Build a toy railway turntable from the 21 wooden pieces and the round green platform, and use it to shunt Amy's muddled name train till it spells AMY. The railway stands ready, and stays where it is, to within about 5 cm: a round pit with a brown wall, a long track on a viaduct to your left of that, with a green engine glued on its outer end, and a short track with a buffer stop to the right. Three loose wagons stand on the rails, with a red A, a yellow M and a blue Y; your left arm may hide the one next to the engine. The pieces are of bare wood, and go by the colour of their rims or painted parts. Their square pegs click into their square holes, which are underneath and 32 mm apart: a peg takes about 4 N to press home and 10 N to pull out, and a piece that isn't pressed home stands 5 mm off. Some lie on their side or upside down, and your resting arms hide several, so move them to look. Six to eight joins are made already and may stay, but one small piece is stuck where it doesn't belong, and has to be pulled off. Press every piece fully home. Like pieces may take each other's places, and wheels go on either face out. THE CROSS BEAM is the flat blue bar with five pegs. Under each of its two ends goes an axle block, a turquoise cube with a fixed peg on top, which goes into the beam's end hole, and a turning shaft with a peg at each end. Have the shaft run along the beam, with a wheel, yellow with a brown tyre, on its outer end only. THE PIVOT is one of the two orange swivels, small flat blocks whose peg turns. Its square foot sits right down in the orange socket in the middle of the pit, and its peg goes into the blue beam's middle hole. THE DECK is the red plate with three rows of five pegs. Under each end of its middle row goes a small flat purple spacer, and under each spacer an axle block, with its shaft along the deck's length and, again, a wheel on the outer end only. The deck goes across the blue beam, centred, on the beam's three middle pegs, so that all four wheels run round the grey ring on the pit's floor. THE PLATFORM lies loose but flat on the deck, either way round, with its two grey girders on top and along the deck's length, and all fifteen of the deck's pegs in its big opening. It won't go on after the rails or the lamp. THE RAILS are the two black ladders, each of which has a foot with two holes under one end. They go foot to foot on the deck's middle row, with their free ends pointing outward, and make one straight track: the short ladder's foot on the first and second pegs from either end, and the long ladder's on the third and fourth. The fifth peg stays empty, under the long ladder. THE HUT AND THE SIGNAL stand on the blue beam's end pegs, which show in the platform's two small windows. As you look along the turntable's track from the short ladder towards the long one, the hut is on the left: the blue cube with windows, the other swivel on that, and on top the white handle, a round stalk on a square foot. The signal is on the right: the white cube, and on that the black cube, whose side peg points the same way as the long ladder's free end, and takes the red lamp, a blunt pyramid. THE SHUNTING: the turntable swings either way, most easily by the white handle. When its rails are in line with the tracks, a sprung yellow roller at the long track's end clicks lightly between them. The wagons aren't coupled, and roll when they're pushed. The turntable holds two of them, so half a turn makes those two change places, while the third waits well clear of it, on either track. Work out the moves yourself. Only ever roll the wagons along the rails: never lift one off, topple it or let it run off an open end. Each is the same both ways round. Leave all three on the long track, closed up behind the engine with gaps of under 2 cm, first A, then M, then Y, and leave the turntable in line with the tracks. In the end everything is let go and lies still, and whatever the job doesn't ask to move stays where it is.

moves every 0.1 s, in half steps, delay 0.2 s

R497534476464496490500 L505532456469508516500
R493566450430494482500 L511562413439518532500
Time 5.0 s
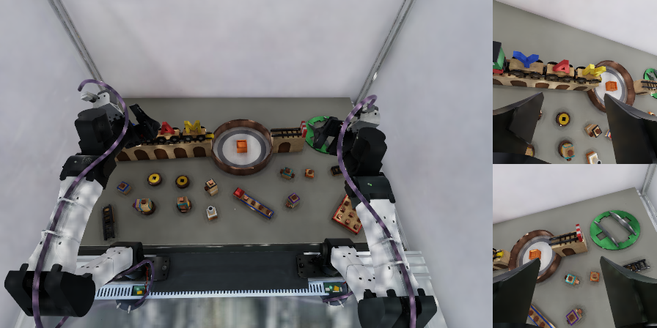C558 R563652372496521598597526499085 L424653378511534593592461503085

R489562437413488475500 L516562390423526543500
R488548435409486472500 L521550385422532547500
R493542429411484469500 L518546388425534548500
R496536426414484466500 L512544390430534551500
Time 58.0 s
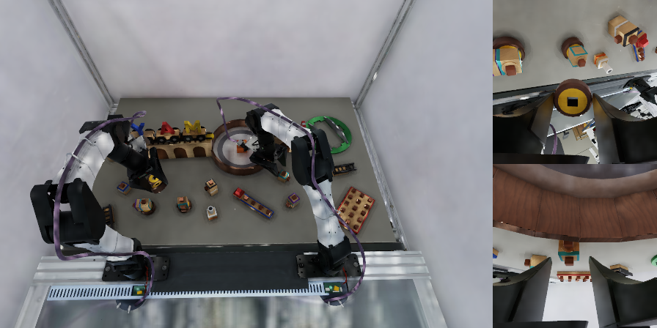C558 R533716378520597487552500585052 L431693348542590505586458529052

R504476492
R503484495
R503490497
R502492499
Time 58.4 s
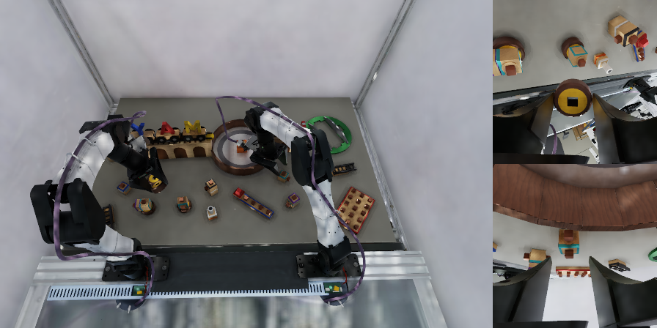C558 R534714377523596486551500586052 L431693348542590505586458529052

R499494503
R499496503
hold
hold
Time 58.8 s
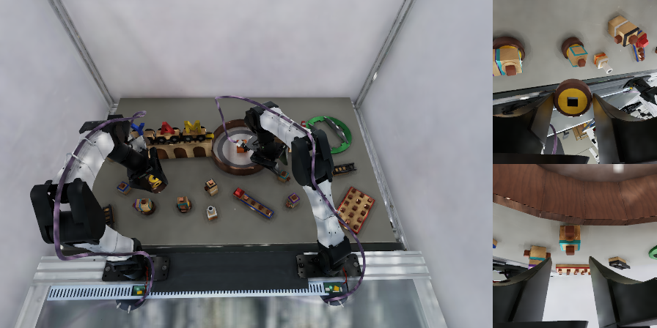C558 R534712377524596486551500586052 L431693348542590505586458529052

R499504503
R499504503
R499504503
R499504503
R499504503
R499504503
R499504503
R498522507505500503500
R495538510508498506500
R497536509508498504500
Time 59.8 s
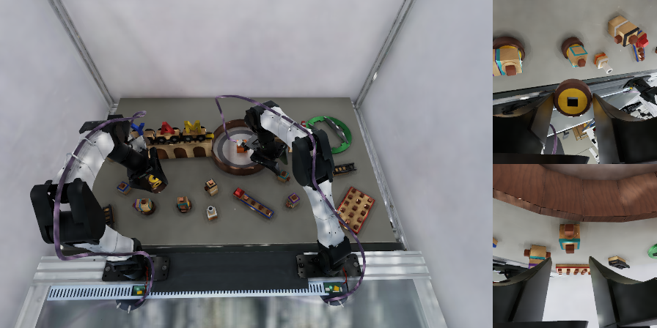C558 R534712377523596487551499586052 L431693348542590505586458529052

R502540499
R506534498
R508536491
R511530488
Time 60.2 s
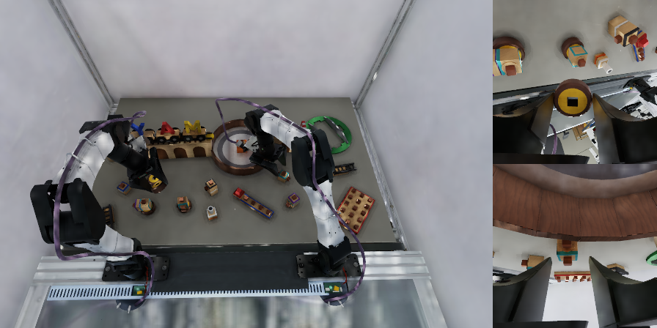C558 R533718378521597491550497586052 L431693348542590505586458529052

R512522490500500500500
R512518492
R514516491497500499500
R514516490
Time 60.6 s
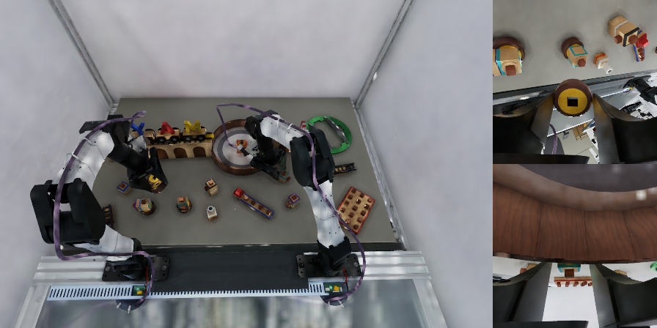C558 R534722377522597490550498587052 L431693348542590505586458529052

R512512486
R514508483494500495500
R514504483495502497493
R513502488495502497493
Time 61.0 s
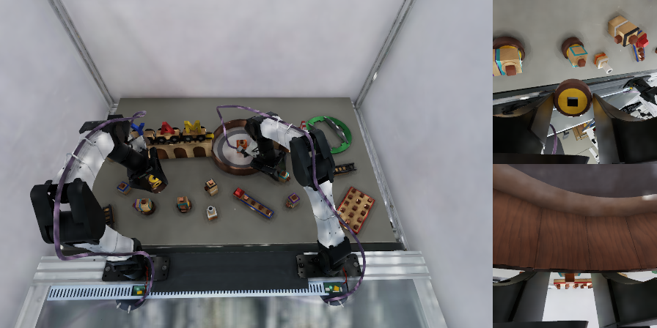C558 R534724377522597490550498587052 L431693348542590505586458529052

R513502488495502497495
R511502488
R511502488
R511502488
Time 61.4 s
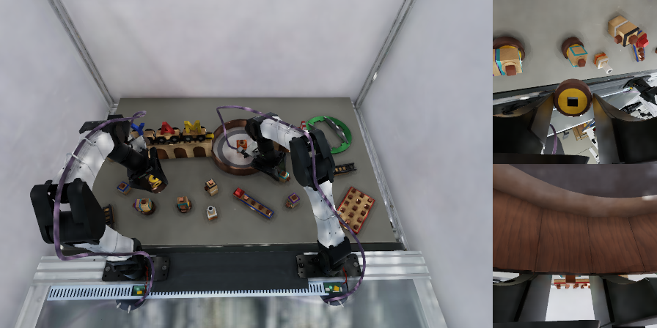C558 R534724376522597490550498587046 L431693348542590505586458529052

R511502488495500497493
R511500488495500497493
R508500491497500499495
R505496494
R501496497
hold
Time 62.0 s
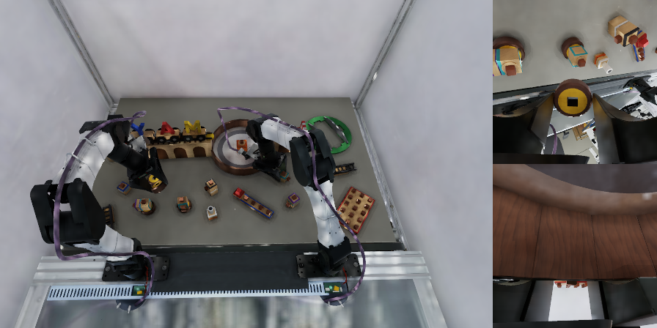C558 R535724375523597488550499587040 L431693348542590505586458529052

R499498503500500500478
R500500500500500500478
R500502500500500500483
R498502501500500500487
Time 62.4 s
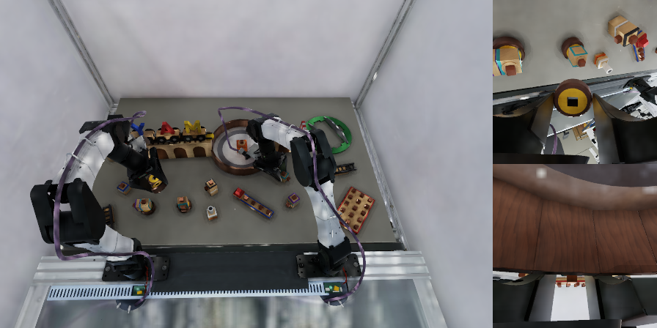C558 R536724375523597488550499587031 L431693348542590505586458529052

R498502501500500500487
R498502501500500500487
R498502501
R500502500
R501502502
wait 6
R502474493497500497490 L510476493518538503490
R506450486492500496490 L519452486537576503490
R500428485493506498490 L531428486554602504490
R491414490499512503490 L538412488564612505490
